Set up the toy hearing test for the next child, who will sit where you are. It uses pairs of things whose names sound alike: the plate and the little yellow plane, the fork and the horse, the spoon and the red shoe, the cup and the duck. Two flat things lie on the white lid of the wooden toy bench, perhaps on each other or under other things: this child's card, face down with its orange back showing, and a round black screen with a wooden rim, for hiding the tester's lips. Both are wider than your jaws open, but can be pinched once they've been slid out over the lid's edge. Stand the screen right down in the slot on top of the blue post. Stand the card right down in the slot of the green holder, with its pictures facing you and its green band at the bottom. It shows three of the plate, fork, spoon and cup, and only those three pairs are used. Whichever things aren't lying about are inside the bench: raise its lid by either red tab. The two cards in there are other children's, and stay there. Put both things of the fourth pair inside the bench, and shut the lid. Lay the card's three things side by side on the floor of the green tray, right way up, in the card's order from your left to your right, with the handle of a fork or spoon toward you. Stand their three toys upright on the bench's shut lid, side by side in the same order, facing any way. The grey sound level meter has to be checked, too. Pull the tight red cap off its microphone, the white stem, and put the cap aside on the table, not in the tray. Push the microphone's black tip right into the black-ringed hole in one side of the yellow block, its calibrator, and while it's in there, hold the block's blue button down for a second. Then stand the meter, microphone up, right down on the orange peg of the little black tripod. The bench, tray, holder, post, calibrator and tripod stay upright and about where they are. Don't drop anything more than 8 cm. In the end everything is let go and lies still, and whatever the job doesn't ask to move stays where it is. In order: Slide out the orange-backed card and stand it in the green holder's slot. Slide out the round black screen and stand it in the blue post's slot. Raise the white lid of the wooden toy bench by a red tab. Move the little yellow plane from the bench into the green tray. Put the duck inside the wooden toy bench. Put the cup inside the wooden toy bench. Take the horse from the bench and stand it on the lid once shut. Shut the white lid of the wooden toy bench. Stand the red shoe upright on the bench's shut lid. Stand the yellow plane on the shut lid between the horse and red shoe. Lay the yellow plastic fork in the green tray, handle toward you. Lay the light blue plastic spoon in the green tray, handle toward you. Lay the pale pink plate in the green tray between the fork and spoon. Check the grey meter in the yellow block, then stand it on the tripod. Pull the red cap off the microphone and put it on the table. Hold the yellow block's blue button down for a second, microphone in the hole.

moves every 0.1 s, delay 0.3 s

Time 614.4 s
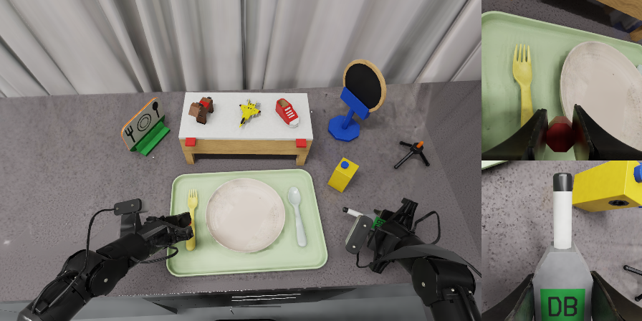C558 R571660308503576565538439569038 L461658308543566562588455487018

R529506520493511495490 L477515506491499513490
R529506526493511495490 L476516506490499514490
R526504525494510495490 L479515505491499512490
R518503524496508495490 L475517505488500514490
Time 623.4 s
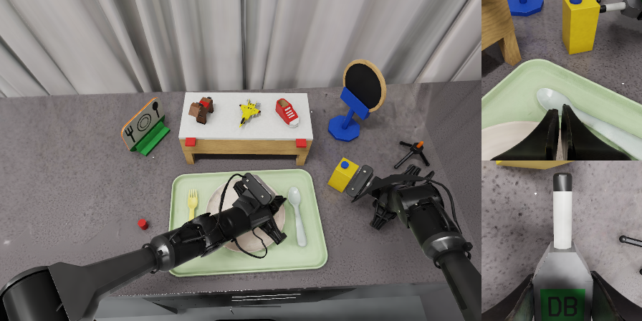C558 R583665327524585547552448568038 L520660320569551551559502419002

L531466504509506485500
L528465503509505485500
L524463502508504486500
L520461501508503487500
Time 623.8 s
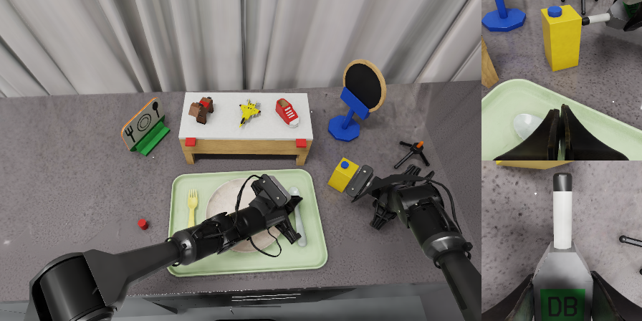C558 R583665327524585547552448568038 L530663322575545549554502416000

L517459501508503487500
L515459502508503487500
L514459502508502487500
L514459502508503487500
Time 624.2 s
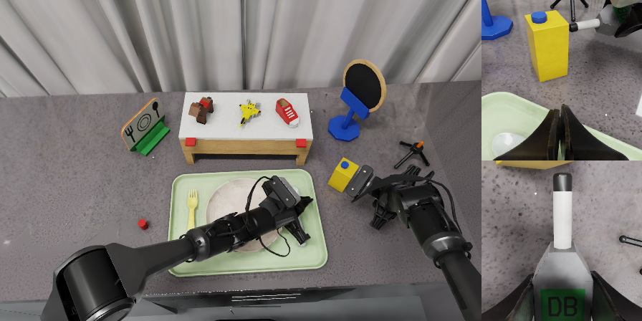C558 R583665327524585547552448568038 L536665322578542547551502414000

L515458501508503487500
L512457501507502487500
L509456501507501488500
L507455501507501488500
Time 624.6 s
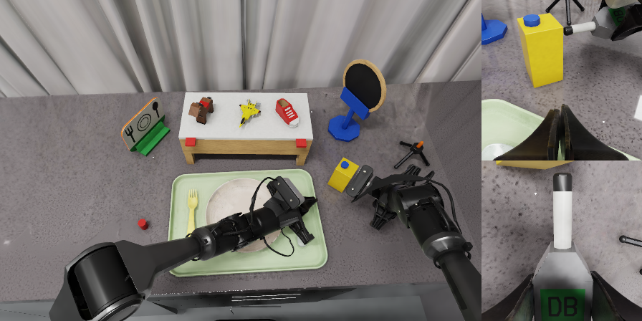C558 R583665327524585547552448568038 L538666322579540546549502413000

L506454501507501488500
L505455501506501488500
L505455501506501488500
L504460501506501490500
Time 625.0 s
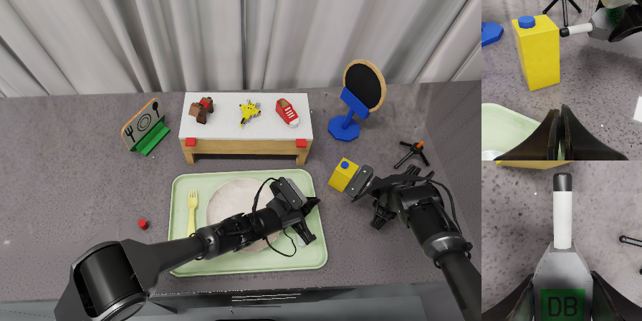C558 R583665327524585547552448568038 L540666322580539546549502413000

L502470501504500493500
L500484501502500496500
L499495501
hold
